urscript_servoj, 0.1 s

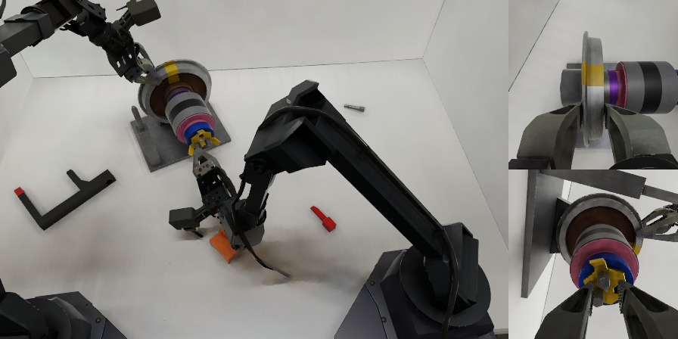R joints 60 50 33 42 -85 -109, 346 45 102, 95 32 1, -8 21 97, 19. L joints -7 31 -12 -31 61 77, 516 125 182, 14 -47 -87, -95 -30 1, 23. Camera -119 -3 715, 56 -8 -83, -15 -99 -1
servoj([1.0456, 0.8647, 0.5809, 0.7266, -1.4881, -1.9065]) # right
rq_move(182) # right
servoj([-0.1238, 0.5342, -0.2031, -0.5395, 1.0704, 1.3431]) # left
rq_move(168) # left

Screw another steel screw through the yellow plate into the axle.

servoj([1.0410, 0.8664, 0.5771, 0.7312, -1.4841, -1.8898]) # right
rq_move(184) # right
rq_move(253) # left
